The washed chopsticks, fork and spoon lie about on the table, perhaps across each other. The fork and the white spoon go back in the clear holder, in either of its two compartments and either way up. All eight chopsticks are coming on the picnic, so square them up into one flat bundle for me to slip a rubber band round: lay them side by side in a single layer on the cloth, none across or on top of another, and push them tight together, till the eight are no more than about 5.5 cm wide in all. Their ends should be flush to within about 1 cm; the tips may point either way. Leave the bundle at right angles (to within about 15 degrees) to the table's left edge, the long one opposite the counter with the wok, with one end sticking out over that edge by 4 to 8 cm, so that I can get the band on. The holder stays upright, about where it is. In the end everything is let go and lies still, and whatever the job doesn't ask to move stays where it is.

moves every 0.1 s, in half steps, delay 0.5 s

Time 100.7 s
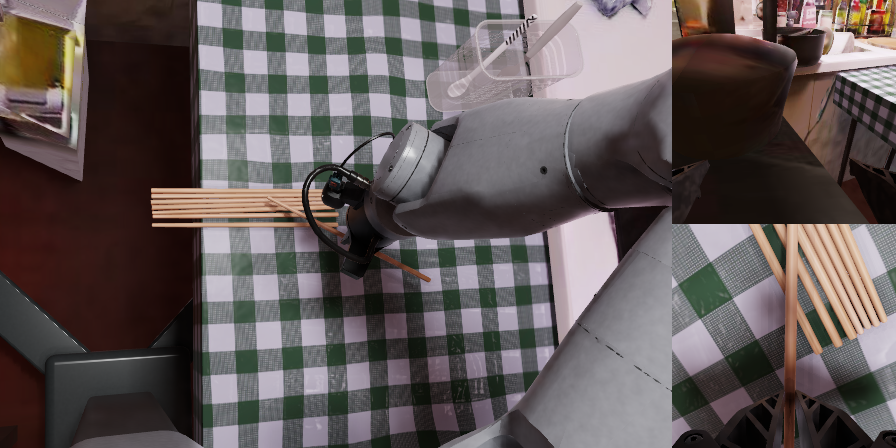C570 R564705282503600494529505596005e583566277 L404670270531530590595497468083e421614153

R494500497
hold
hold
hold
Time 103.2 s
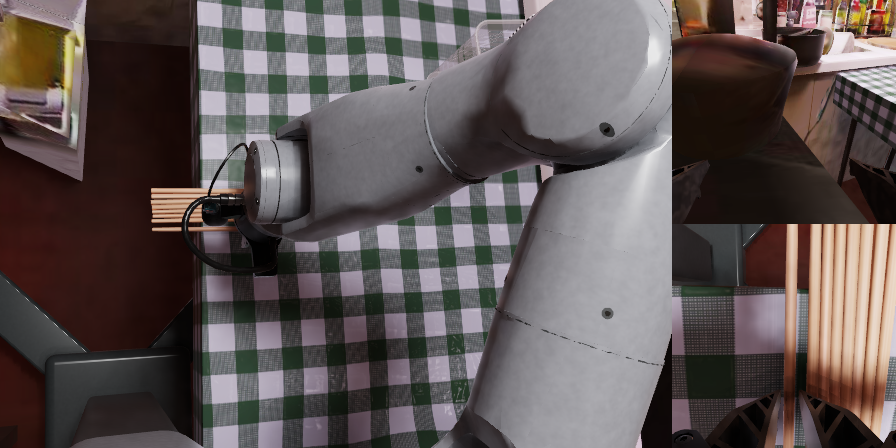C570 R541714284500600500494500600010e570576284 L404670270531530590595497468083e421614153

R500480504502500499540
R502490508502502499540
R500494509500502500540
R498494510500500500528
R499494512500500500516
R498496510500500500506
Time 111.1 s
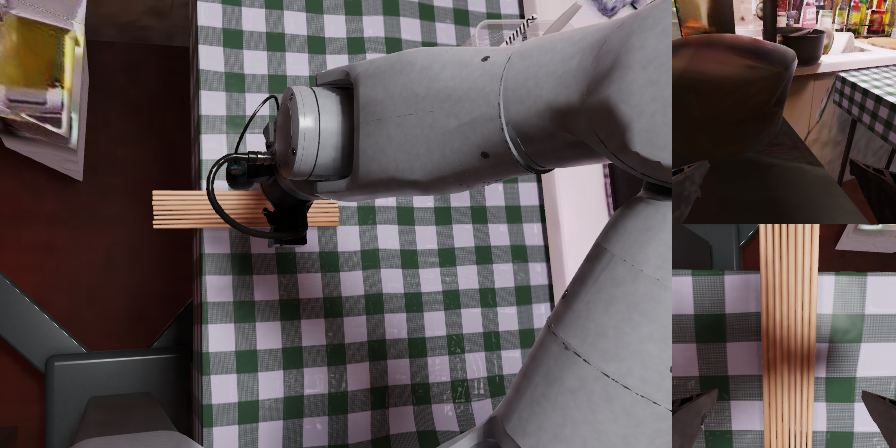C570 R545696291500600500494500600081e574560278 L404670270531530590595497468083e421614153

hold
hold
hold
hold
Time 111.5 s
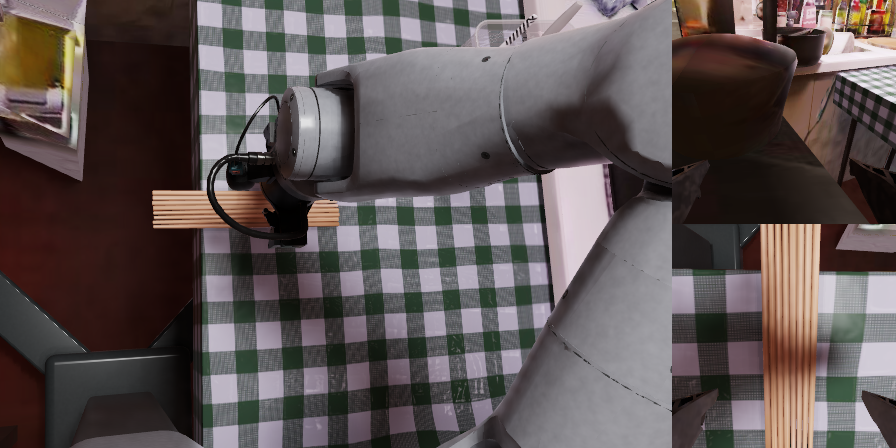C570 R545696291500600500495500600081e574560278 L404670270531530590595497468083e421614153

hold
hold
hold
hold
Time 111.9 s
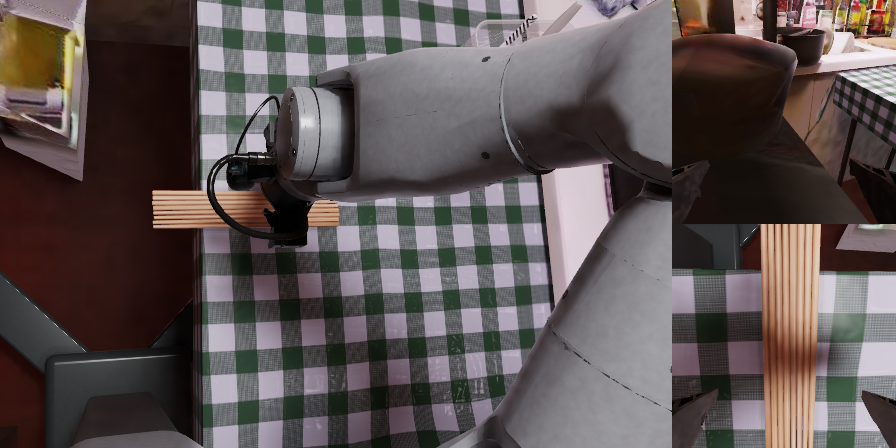C570 R545696291500600500495500600081e574560278 L404670270531530590595497468083e421614153

done
